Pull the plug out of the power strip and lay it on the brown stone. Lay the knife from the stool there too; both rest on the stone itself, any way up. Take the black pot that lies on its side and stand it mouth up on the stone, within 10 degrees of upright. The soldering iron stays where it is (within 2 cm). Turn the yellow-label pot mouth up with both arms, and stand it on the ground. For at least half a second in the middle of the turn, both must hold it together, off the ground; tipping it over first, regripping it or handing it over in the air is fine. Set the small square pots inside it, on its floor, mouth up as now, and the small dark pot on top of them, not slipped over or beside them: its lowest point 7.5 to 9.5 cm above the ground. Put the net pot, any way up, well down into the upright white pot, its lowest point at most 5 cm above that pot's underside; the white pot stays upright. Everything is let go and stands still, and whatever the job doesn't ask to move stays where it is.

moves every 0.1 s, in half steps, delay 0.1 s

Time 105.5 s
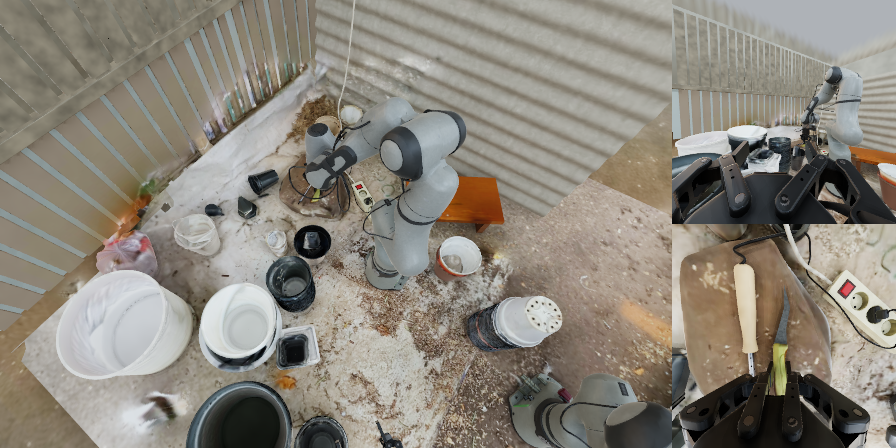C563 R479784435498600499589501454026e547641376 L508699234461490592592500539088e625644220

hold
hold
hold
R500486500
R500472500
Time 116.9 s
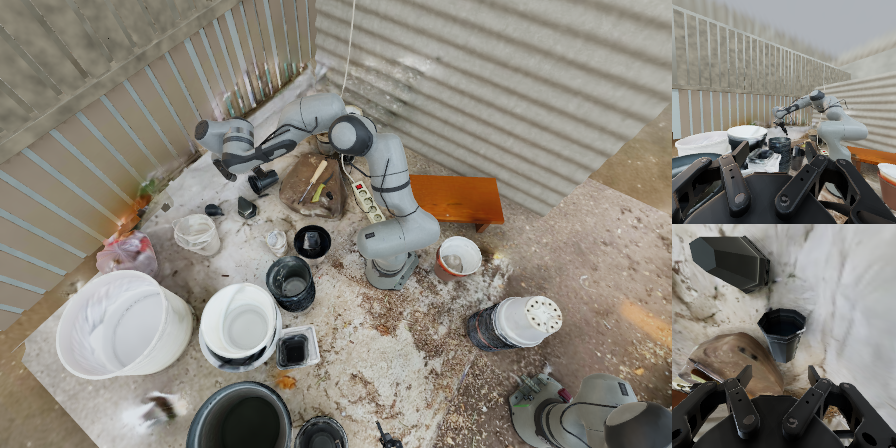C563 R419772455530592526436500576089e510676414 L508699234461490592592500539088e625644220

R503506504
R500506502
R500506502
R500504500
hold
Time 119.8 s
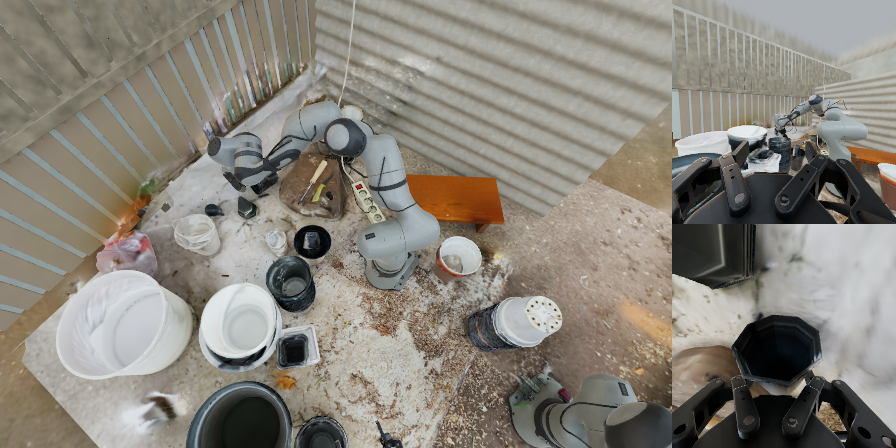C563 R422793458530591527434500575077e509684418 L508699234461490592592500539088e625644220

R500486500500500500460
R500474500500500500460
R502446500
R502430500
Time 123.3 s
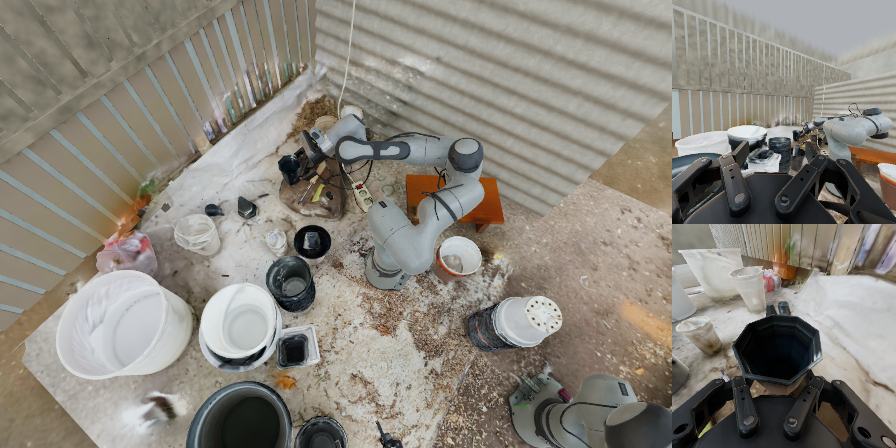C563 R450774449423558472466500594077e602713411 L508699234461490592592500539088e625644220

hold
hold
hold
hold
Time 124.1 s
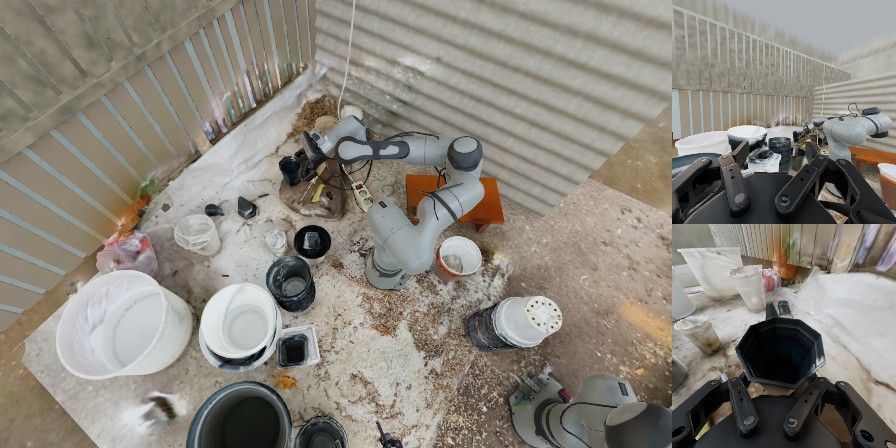C563 R450775449423557472466500594086e601712411 L508699234461490592592500539088e625644220

R515488506
R533476513
R565446521e537472455
R581426525e545466442
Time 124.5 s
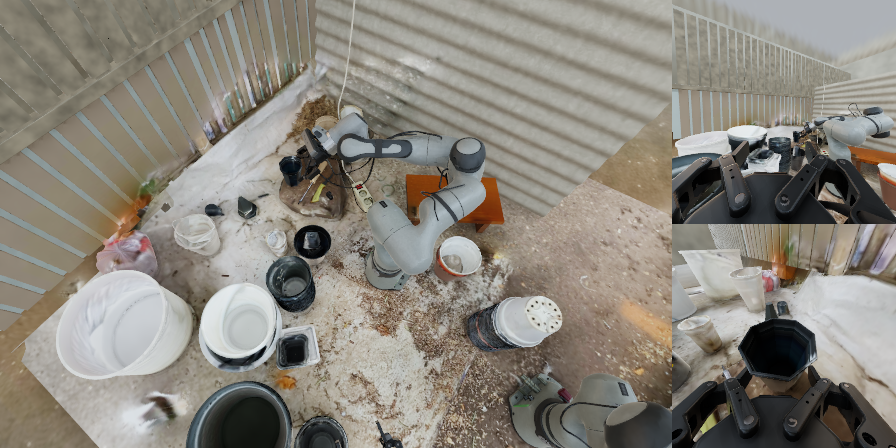C563 R454771451423557473467500594089e604711409 L508699234461490592592500539088e625644220

R570412519
R548414510
R523440504
R517460505
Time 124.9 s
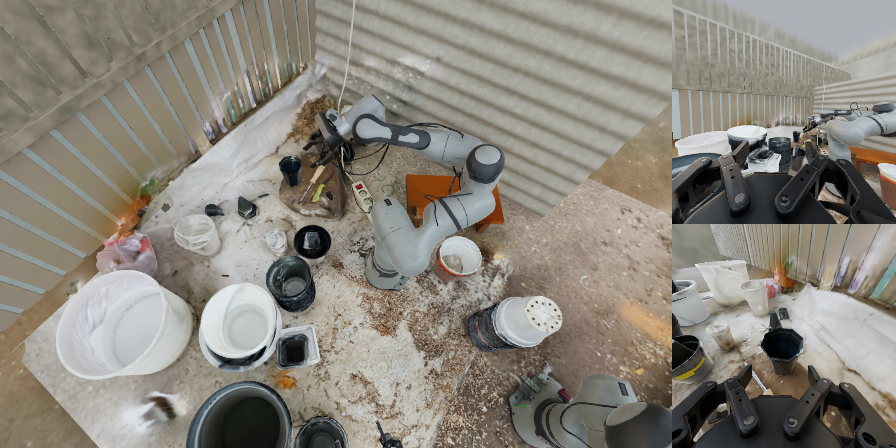C563 R466755455423557473466500594089e610705400 L508699234461490592592500539088e625644220

R511484502
R506494499
hold
hold
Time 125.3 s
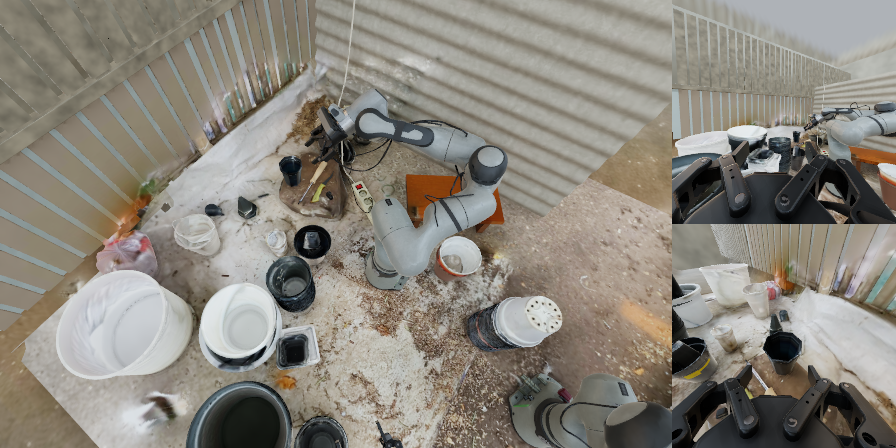C563 R468751455423557472466500594089e611704398 L508699234461490592592500539088e625644220

hold
hold
hold
hold
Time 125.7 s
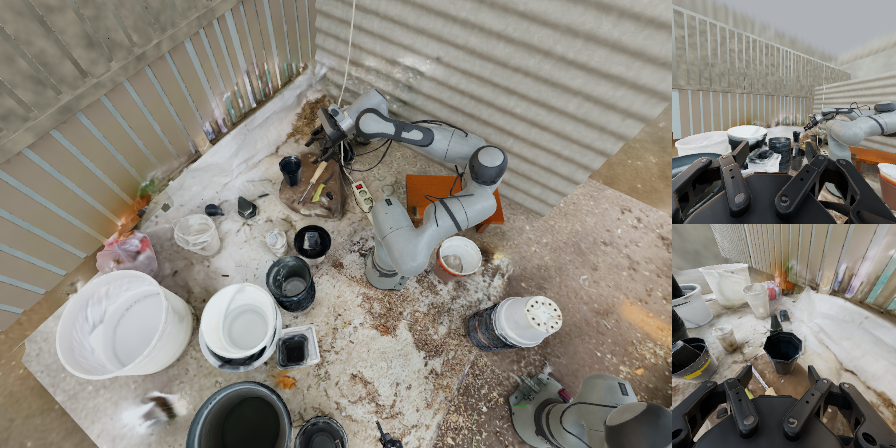C563 R468751455423557472466500594089e611704398 L508699234461490592592500539088e625644220

hold
hold
hold
hold
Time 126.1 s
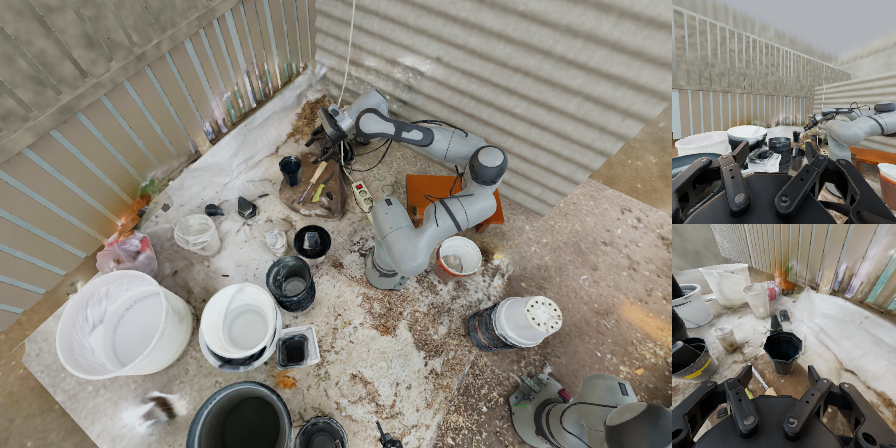C563 R468751455423557472466500594089e611704398 L508699234461490592592500539088e625644220

hold
hold
hold
hold
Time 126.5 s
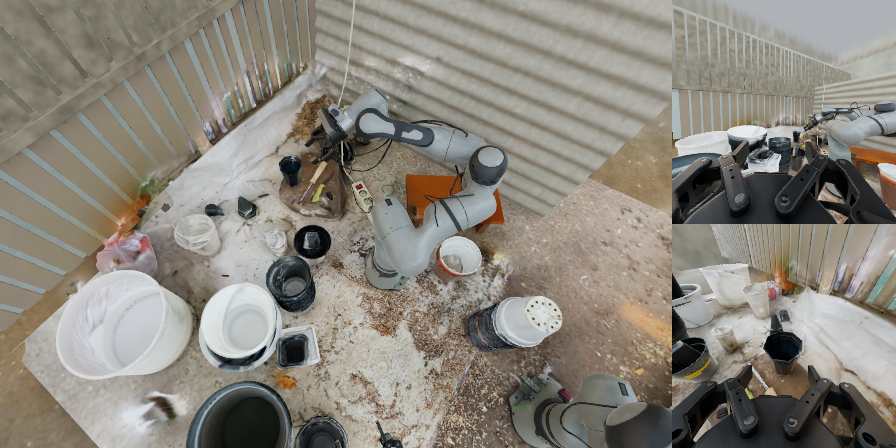C563 R468751455423557472466500594089e611704398 L508699234461490592592500539088e625644220

done
